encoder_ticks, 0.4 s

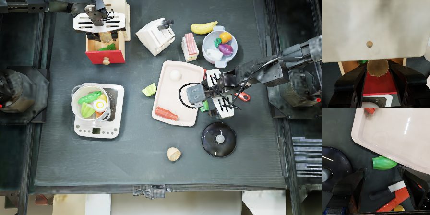R joints 5 -3 51 7 24 -13, -39 -168 29, -8 28 -96, 97 22 -1, 61. L joints 27 7 25 8 56 -69, 176 164 81, 11 0 -99, 2 -100 0, 37. Camera -230 -19 806, 22 1 -97, -2 -100 -1
2101,2018,2624,2128,2322,1901,61,2355,2124,2333,2135,2681,1261,37

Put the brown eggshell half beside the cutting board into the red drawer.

2084,2077,2615,2149,2291,1866,62,2367,2155,2351,2141,2637,1265,33
